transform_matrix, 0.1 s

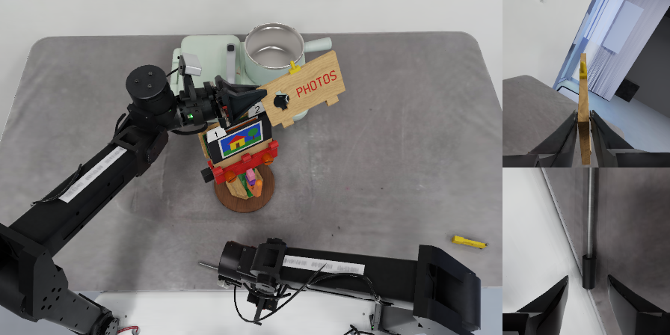R 89 -54 36, -1 -2 -100, 95 -31 0, 37. L 380 -30 339, 26 -96 2, -85 -22 48, 10. Camera -12 -12 873, 42 -1 -91, -1 -100 0
right matrix: 0.310 0.951 -0.012 0.089 0.950 -0.311 -0.022 -0.054 -0.024 -0.005 -1.000 0.036; gripper: 0.037
left matrix: 0.464 -0.846 0.264 0.380 0.142 -0.223 -0.964 -0.030 0.874 0.485 0.017 0.339; gripper: 0.010

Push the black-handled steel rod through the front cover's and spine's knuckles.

right matrix: 0.302 0.953 -0.025 0.086 0.949 -0.303 -0.091 -0.072 -0.095 0.004 -0.995 0.023
left matrix: 0.464 -0.845 0.264 0.380 0.142 -0.223 -0.964 -0.030 0.874 0.485 0.017 0.339; gripper: 0.000
